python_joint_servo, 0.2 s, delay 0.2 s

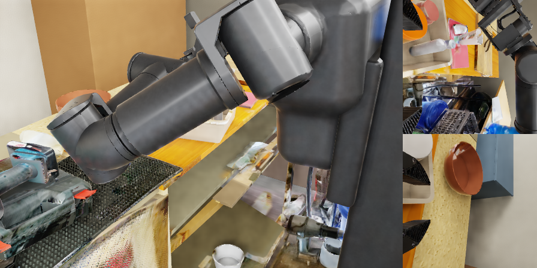R joints -21 -65 19 -104 -75 34 -7, 599 -339 387, 82 26 -50, 26 -96 -8, 53. L joints -59 29 -76 -126 60 38 4, 298 -213 414, 10 -91 -41, -100 -9 -5, 105. Camera -201 722 804, 47 -76 -45, -85 -52 0
right.servo_j([-0.367, -1.131, 0.327, -1.821, -1.304, 0.595, -0.130])
right.gripper.move(0.053)
left.servo_j([-1.022, 0.512, -1.327, -2.198, 1.042, 0.664, 0.074])
left.gripper.move(0.105)

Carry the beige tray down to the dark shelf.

right.servo_j([-0.369, -1.101, 0.351, -1.794, -1.265, 0.571, -0.111])
right.gripper.move(0.039)
left.servo_j([-1.018, 0.434, -1.329, -2.172, 1.107, 0.762, 0.208])
left.gripper.move(0.072)
